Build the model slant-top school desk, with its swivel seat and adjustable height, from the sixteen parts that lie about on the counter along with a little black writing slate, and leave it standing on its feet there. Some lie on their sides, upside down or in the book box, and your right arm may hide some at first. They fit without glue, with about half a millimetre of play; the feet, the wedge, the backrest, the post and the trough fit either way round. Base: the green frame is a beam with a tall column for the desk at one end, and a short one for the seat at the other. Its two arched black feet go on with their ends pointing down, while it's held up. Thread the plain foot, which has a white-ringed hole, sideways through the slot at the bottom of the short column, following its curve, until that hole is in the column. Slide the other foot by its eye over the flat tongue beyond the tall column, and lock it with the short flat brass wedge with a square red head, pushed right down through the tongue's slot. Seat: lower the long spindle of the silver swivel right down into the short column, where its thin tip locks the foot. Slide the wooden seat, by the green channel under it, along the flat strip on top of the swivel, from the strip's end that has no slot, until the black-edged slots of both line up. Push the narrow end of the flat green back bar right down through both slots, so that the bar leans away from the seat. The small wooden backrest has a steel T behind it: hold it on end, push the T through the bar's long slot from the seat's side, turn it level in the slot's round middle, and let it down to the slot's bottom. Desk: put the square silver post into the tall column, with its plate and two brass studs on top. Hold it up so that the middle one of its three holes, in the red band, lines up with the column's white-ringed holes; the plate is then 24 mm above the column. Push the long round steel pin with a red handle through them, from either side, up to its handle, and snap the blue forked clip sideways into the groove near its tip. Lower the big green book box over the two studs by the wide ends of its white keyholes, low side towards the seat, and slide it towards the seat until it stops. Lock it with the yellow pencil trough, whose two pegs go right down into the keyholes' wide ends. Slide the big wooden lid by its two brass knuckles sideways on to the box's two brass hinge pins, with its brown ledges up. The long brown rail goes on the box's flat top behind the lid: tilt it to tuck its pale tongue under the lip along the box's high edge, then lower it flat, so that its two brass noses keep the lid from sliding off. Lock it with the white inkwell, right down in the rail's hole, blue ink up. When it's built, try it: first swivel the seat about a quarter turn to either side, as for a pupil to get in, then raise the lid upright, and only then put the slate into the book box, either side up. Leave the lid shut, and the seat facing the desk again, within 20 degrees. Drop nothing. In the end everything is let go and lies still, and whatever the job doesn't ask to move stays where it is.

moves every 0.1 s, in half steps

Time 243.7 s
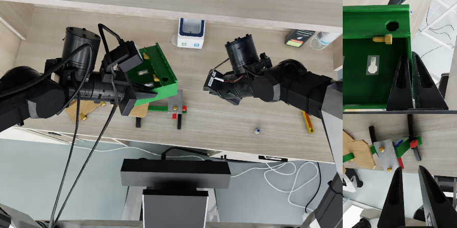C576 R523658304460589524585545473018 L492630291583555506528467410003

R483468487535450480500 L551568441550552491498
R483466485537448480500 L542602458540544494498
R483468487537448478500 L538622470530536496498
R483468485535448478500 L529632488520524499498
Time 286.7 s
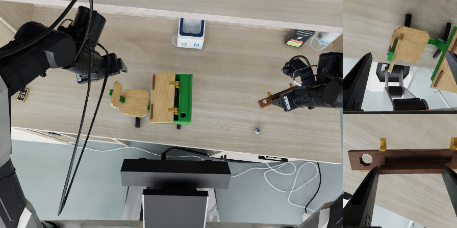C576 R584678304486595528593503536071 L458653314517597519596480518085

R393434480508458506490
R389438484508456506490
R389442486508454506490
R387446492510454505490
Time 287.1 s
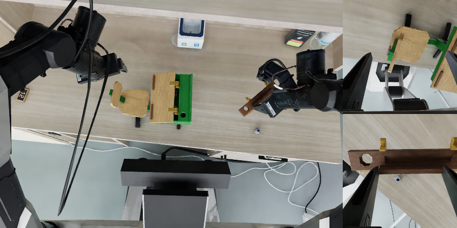C576 R562666299473593525576505565071 L458653314517597519596480518085

R386450494510454505490
R382456497508452506490
R380460499508450506490
R380468503508450508490
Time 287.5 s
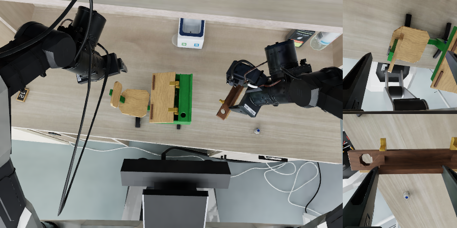C576 R540657299462590520550502586071 L458653314517597519596480518085

R378478503506450506490
R380484507504452506490
R380486507504452506490
R396498508504460506490
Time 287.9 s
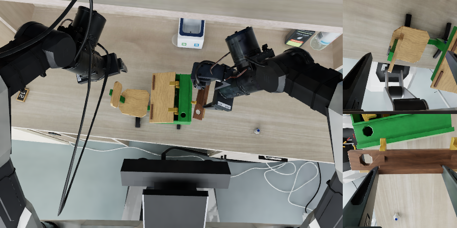C576 R519653300454588510520499598071 L458653314517597519596480518085

R408508505502466504490
R444522503500480502490
R466530502500492502490
R486526499
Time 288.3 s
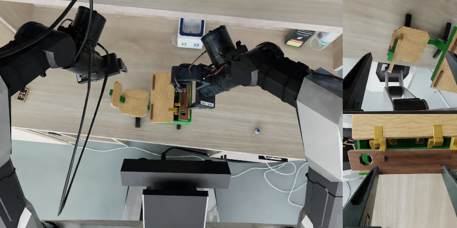C576 R510656301452588504508499600071 L458653314517597519596480518085

R492514498
R494506500
R496506498
R496504500
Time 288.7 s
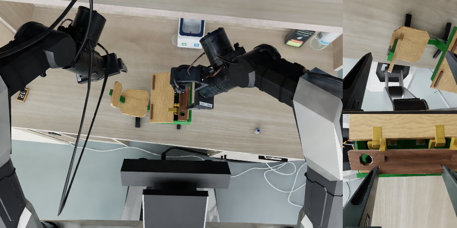C576 R509658301452588504508499600071 L458653314517597519596480518085

R496502498
R496500500
R496500500
R496498500
R496498500
hold
R494500502
R494500504500498498490
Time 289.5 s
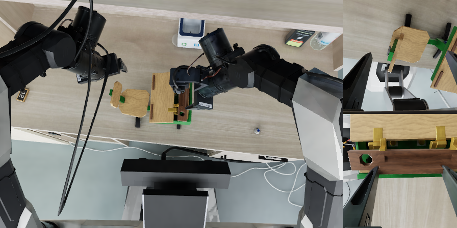C576 R508658301452588504508499600071 L458653314517597519596480518085

R498504506
R504512504
R506510504
R504504502
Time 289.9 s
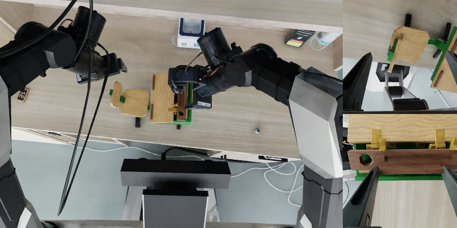C576 R508659301452588504506499600071 L458653314517597520596480518085

hold
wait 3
R504506502
R506510502
R508510502500502498490
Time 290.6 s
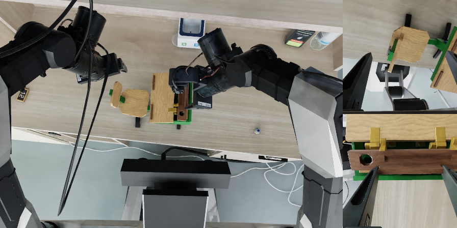C576 R508660301452588504506499600071 L458653314517597520596480518085

R508506502
R512502503
R516498503500502496490
R514498503
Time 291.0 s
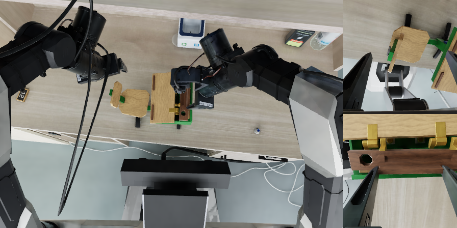C576 R510661301453588504507499600071 L458653314517597520596480518085

R504500500499502486490
R496504496499502476490
R492504498499500480490
R490504497499498480490
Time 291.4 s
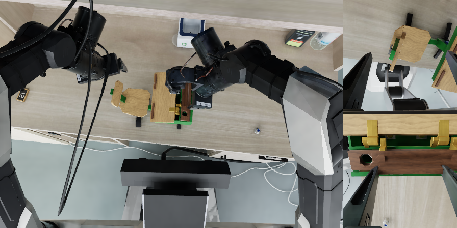C576 R511661301464593504508499600071 L458653314517597520596480518085

R490504497499500476490
R488502497499500484490
R490502497
R496502498
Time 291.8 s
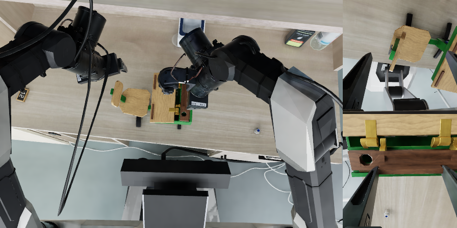C576 R510661301474596504508499600071 L458653314517597520596480518085

hold
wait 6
R500500496
R500498496
R500498496
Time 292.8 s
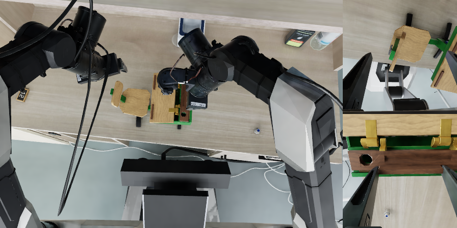C576 R510661301474597504508498600071 L458653314517597520596480518085

hold
hold
hold
R502496496
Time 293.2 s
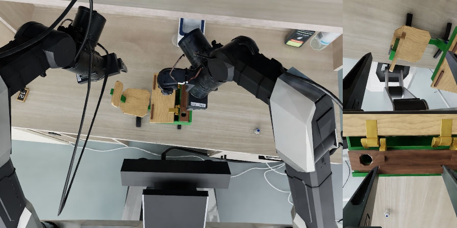C576 R510661301474597504508498600071 L458653314517597520596480518085

R502496496
R502496496
R502498498
hold
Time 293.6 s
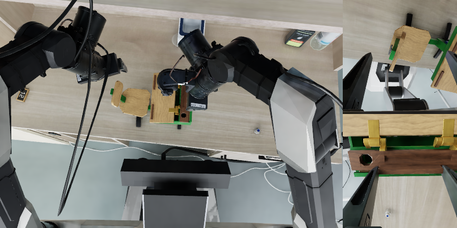C576 R510661300474597504508499600071 L458653314517597520596480518085

hold
R500498500500500502516
R500498500500500502516
R500498500500500500514
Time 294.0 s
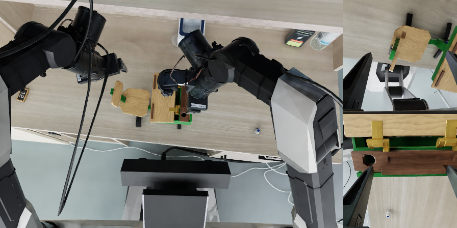C576 R509661300474596503508499600085 L458653314517597520596480518085

hold
hold
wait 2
R506488502
R510474501
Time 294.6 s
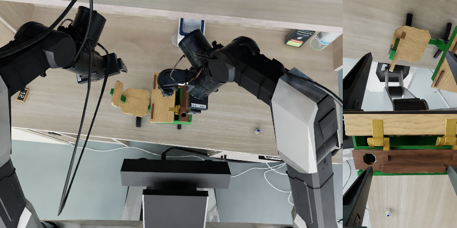C576 R510660299474597503508499600086 L458653314517597520596480518085

R518464499500504500460
R524458499502508500460
R549490487502526500466
R573522478502544500485
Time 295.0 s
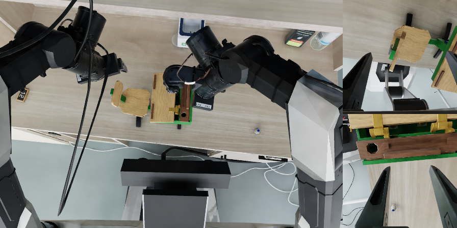C576 R513655299473596506516498599044 L458653314517597520596480518085

R596544467498552498495
R602548464498554500500
R600546466500556500500
R600546466500556500500
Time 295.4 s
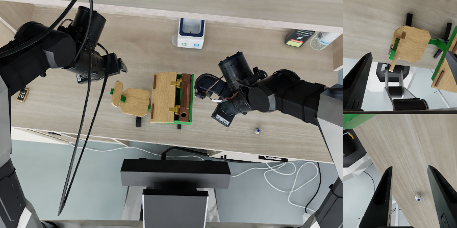C576 R532667292478596515555500583039 L458653314517597520596480518085

R598550465500556500500
R600552464500556498500
R600554462500556498500
R598554465498556500500
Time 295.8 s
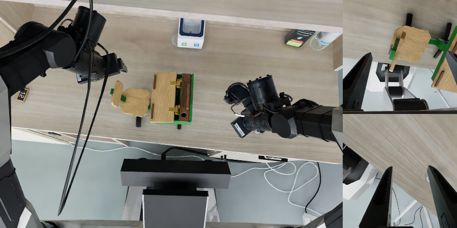C576 R548676287484596522580500560039 L458653314517597520596480518085

R598556463498556500500
R598556463498556500500
R584548465498548500500
R570542470498540498500
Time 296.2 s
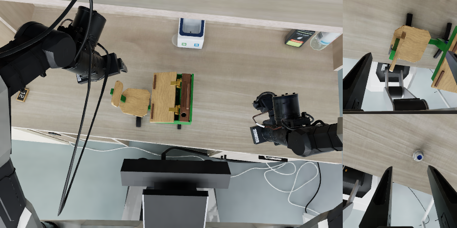C576 R567686281494596528597500523039 L458653314517597520596480518085

R541528480496524500500
R521516487496510500500
R508506496
R506504496500504500500
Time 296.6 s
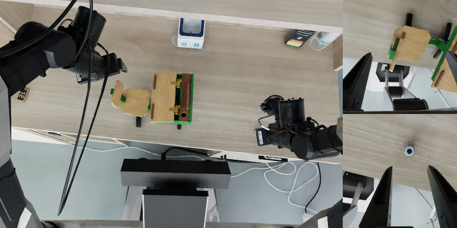C576 R571688279496596527599500516039 L458653314517597520596480518085

R504504496
R504504496
R504504496
R504502496
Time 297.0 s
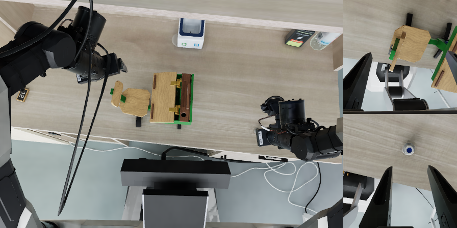C576 R571689279496596527599500515039 L458653314517597520596480518085

hold
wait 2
R500514502
R500526506498498500500
R500538508
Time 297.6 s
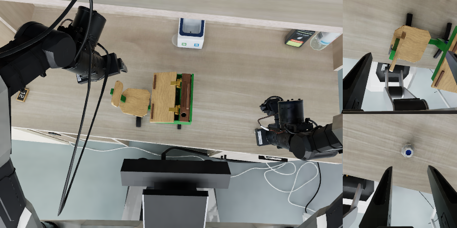C576 R571691279496596527599500515039 L458653314517597520596480518085

R501544512
R499540512
R499534510
R498522506
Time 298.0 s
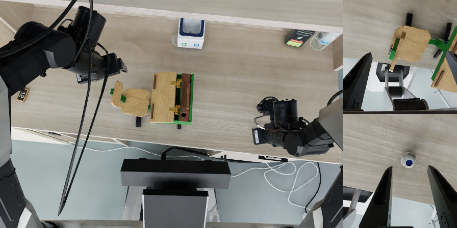C576 R572698281496597525599500515039 L458653314517597520596480518085

R498514506
R498508506
R498506506
R498502506500500500461
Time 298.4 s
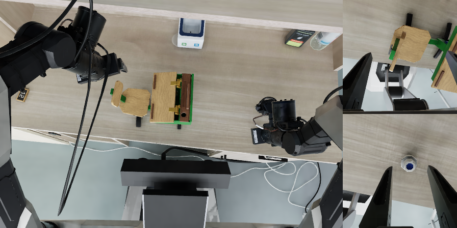C576 R572700281496597525599500515032 L458653314517597520596480518085

R498500504500500500461
R498500504502500500475
R498500502502498500489
R498500502500498500489
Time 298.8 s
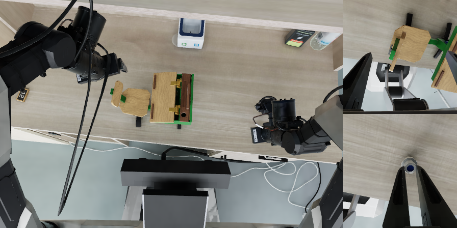C576 R571700282496597526599500515012 L458653314517597520596480518085

R498500502500500500489
R498490500
R500480500
R500466500
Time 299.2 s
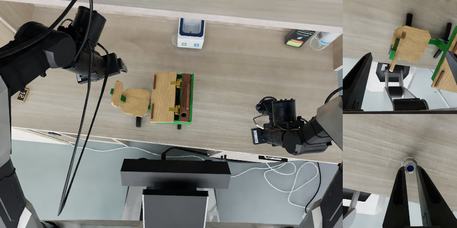C576 R572699281496597524599500515012 L458653314517597520596480518085

R498454508
R499466510
R498482508
R500494504
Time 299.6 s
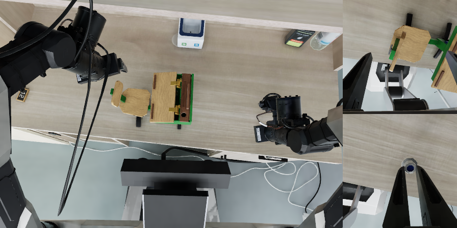C576 R572693282496597526599500514012 L458653314517597520596480518085

hold
hold
R486476501
R472454502
R443428511506496502490
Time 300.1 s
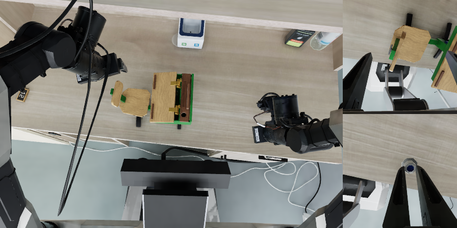C576 R570691280497597523599500514012 L458653314517597520596480518085

R425416514508496502490
R409418513508494502490
R403424513508494502490
R400430510506494502490
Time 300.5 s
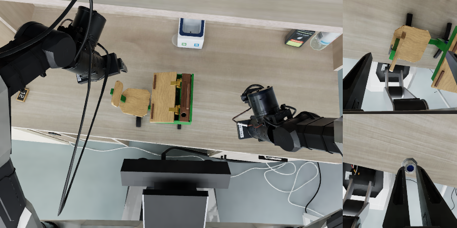C576 R555677282498597526599498514012 L458653314517597520596480518085

R398432508506494502490
R398432508506494502490
R396434508504494502490
R398440506
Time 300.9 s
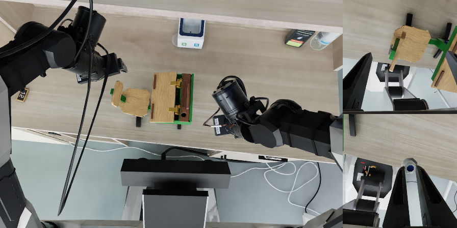C576 R534662284497596529599498515012 L458653314517597520596480518085

R398442504502494502490
R400446504504494500490
R400450504
R402474505
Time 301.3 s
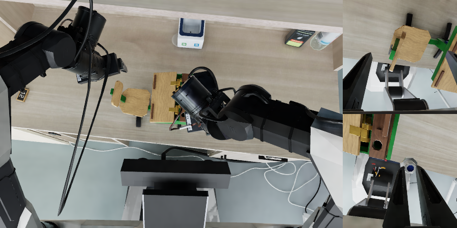C576 R516651285497595531599498516012 L458653314517597520596480518085

R408498505502496500490
R442522507
R474532507
R496524508
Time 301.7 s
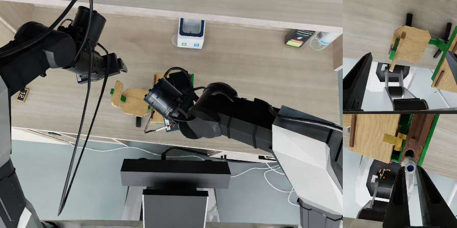C576 R506653286496595532598498519012 L458653314517597520596480518085

R502514508
R502508506
R502506504
R502504504
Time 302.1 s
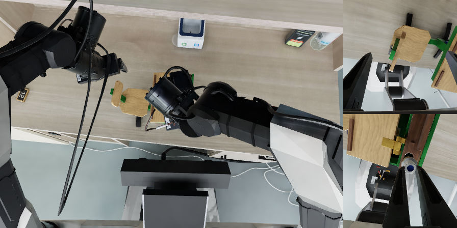C576 R506654287497595532598497518012 L458653314517597520596480518085

R502504502
hold
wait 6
R500502502
R500504502
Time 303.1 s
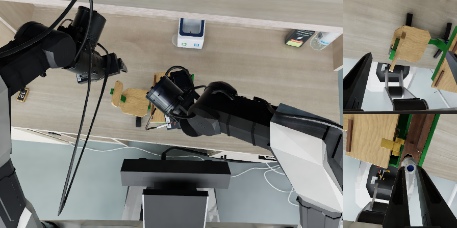C576 R507655287496595532598498518012 L458653314517597520596480518085

R500506502498500500490
R500506500
R502506502
R500504502
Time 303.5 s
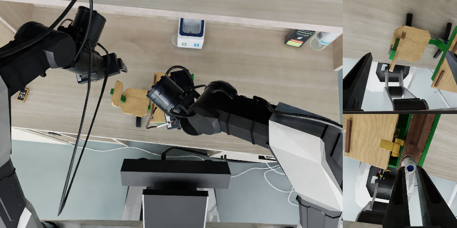C576 R507656288496595531598498518012 L458653314517597520596480518085

hold
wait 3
R500500500494502498490
R500500500490504497490
R498504502494504496490
